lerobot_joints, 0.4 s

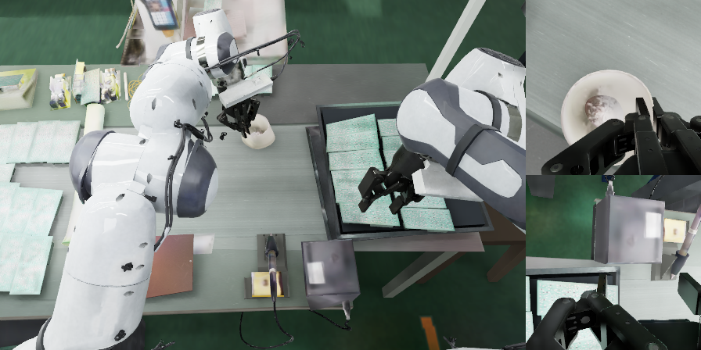R joints -4 -26 11 -146 24 105 -14, 321 -181 258, -27 31 -91, -8 94 34, 70. L joints -17 55 9 -65 -25 99 -37, 652 98 60, -36 -22 -91, -53 85 0, 7. Camera 9 53 951, 49 0 -87, -1 -100 0
{"right_j1.pos": -4.2, "right_j2.pos": -26.0, "right_j3.pos": 10.7, "right_j4.pos": -146.3, "right_j5.pos": 24.3, "right_j6.pos": 104.8, "right_j7.pos": -14.3, "right_grip.pos": 80, "left_j1.pos": -17.3, "left_j2.pos": 54.9, "left_j3.pos": 9.2, "left_j4.pos": -65.0, "left_j5.pos": -24.6, "left_j6.pos": 99.4, "left_j7.pos": -36.5, "left_grip.pos": 9}

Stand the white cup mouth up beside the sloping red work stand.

{"right_j1.pos": -4.3, "right_j2.pos": -26.1, "right_j3.pos": 10.8, "right_j4.pos": -146.3, "right_j5.pos": 24.3, "right_j6.pos": 104.8, "right_j7.pos": -14.3, "right_grip.pos": 80, "left_j1.pos": -17.6, "left_j2.pos": 52.8, "left_j3.pos": 9.3, "left_j4.pos": -66.8, "left_j5.pos": -23.7, "left_j6.pos": 98.6, "left_j7.pos": -34.7, "left_grip.pos": 0}
